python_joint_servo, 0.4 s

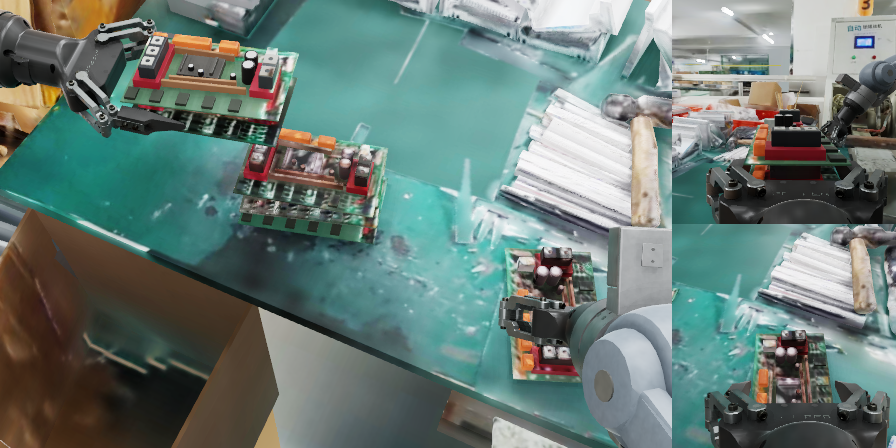R joints 4 26 -60 96 88 -29 16, 567 -275 22, 54 20 -82, 34 -94 0, 89. L joints 20 -48 17 -59 -54 -11 69, 572 112 154, 21 -97 -8, -98 -22 2, 89. Camera 165 -216 710, 49 22 -84, 41 -91 0
right.servo_j([0.067, 0.457, -1.054, 1.675, 1.544, -0.510, 0.286])
right.gripper.move(0.089)
left.servo_j([0.344, -0.833, 0.289, -1.037, -0.935, -0.192, 1.212])
left.gripper.move(0.089)

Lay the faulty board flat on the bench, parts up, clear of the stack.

right.servo_j([0.058, 0.466, -1.060, 1.665, 1.534, -0.500, 0.279])
right.gripper.move(0.070)
left.servo_j([0.335, -0.928, 0.324, -1.008, -0.889, -0.208, 1.149])
left.gripper.move(0.066)
